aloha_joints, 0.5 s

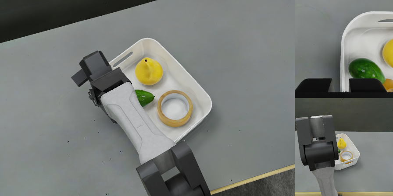R joints -8 108 83 -55 5 -10, 345 -69 69, 17 -11 -98, 2 -99 11, 2. Camera 83 68 1040, 26 -21 -94, -62 -78 0
[-0.137, 1.879, 1.453, -0.956, 0.081, -0.178, 0.03]

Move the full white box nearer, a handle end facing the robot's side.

[-0.138, 1.877, 1.442, -0.928, 0.123, -0.168, 0.50]
